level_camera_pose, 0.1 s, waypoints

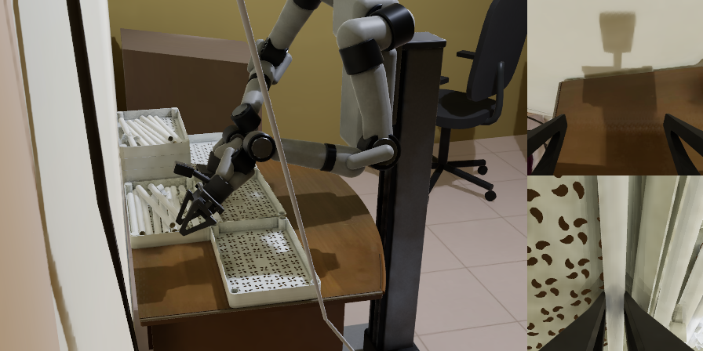R -147 812 1723, -23 97 -6, -93 -24 -28, 15. L -178 706 1372, -70 65 -29, -20 20 96, 89. Base. Camera 834, 0 39 92, 100 0 0
R463703681477597494407476472015 L455677593430565471480520596089 B500500500

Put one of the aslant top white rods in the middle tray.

R463703681477597494407476472012 L455676593430566471480520596089
